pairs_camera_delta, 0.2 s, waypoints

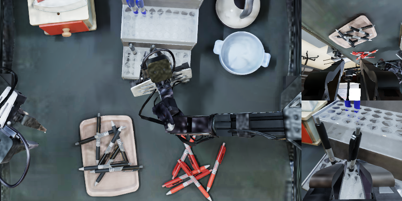R 2 -120 762, -27 -85 45, 95 -31 -2, 16. L -245 77 638, 54 34 77, 51 -86 3, 26. Camera 852, 1 -2 -100

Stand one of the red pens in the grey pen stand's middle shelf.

R: position x=+9 y=+25 z=-2 rotation rx=-1.3 ry=+0.4 rz=-0.1 grip=-1 | L: grip=+1
